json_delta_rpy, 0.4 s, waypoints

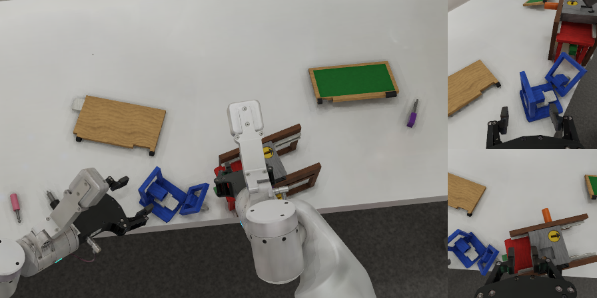R 539 25 142, 66 7 -74, 11 -99 0, 23. L 543 202 52, 52 -70 -50, -81 -59 -2, 58. Camera 193 89 1060, 38 -5 -92, -12 -99 0

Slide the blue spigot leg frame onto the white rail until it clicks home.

{"right": {"position": {"x": -0.2, "y": 0.3, "z": -0.1}, "rotation": {"roll": 0.0, "pitch": -0.1, "yaw": 0.0}}, "left": {"position": {"x": -17.7, "y": -29.5, "z": 72.6}, "rotation": {"roll": -0.1, "pitch": -12.9, "yaw": 4.7}, "grip": 0.29}}
